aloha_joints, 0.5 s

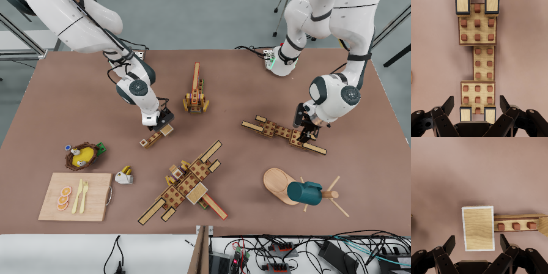R joints -9 24 40 -132 -28 147 10, 427 -237 57, -2 0 -100, 69 -73 -2, 90. L joints -45 14 42 -138 -16 148 121, 500 521 92, 1 1 -100, -93 37 -1, 89. Camera 827 28 939, -34 -2 -94, 0 100 -2
[-0.793, 0.242, 0.735, -2.404, -0.271, 2.590, 2.107, 1.00, -0.149, 0.415, 0.700, -2.306, -0.482, 2.573, 0.173, 1.00]

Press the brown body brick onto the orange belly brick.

[-0.793, 0.242, 0.735, -2.404, -0.271, 2.590, 2.107, 1.00, -0.231, 0.293, 0.798, -2.327, -0.349, 2.487, 0.072, 1.00]
